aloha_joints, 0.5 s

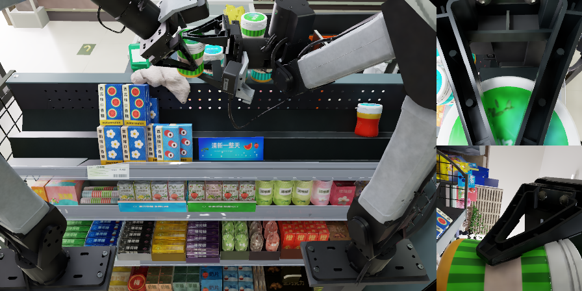R joints 26 93 48 51 -68 -94, 280 29 273, -7 100 4, -17 -5 98, 73. L joints -29 86 87 -57 29 52, 281 30 270, 19 -66 -72, -98 -7 -20, 50. Camera -244 -3 551, 71 -3 -70, -3 -100 1
[-0.507, 1.493, 1.516, -0.997, 0.507, 0.913, 0.51, 0.451, 1.623, 0.843, 0.893, -1.185, -1.638, 0.74]

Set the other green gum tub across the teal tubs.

[-0.507, 1.494, 1.521, -1.000, 0.508, 0.912, 0.43, 0.451, 1.628, 0.838, 0.916, -1.183, -1.622, 0.92]
